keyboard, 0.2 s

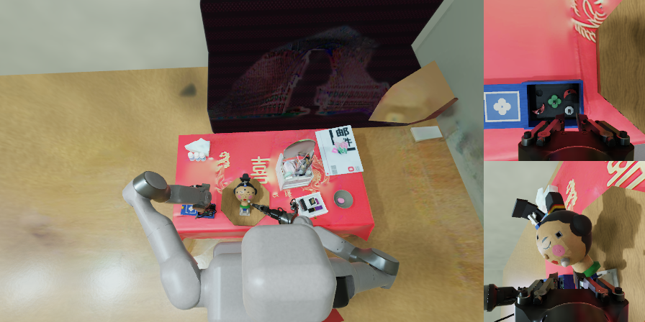R 41 1333 333, -79 43 44, 45 89 -6, 24. L -211 1424 322, 1 100 1, 99 -1 -10, 17. Camera 1491, -2 91 41, 100 2 0

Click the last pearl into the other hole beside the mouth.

R> x1 L> a2 s2 x1
